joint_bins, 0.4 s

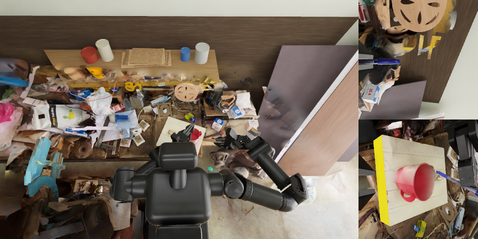R joints 57 -69 -37 -130 -41 21 43, 324 -269 163, 31 70 -64, 91 -41 -1, 20. L joints -6 23 -53 -119 22 5 20, 401 -101 236, 77 -63 11, -64 -76 11, 7. Camera -149 12 1321, 49 -3 -87, -2 -100 2

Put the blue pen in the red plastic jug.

128 128 128 128 128 128 128 48 100 134 97 128 134 138 159 0
